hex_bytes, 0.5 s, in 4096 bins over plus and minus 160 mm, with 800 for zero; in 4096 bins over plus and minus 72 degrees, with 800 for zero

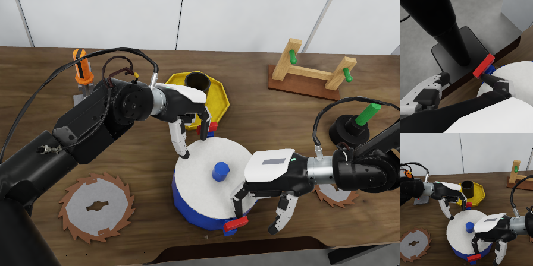R 194 612 199, -13 81 -58, -88 18 45, 51, tips -5 104 186, -5 175 181, -14 122 115, -33 124 111, -52 127 109. L 76 611 356, 37 81 -46, 60 17 78, 52, tips 9 105 184, 8 176 179, 17 124 114, 36 124 110, 55 128 108. Camera 724, 12 84 53, 99 -14 0

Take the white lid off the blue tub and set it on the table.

88A90D5AF75084287E8768008008008008008008008008008008008008008008007D37013D97437A378785F800800800800800800800800800800800800800800800
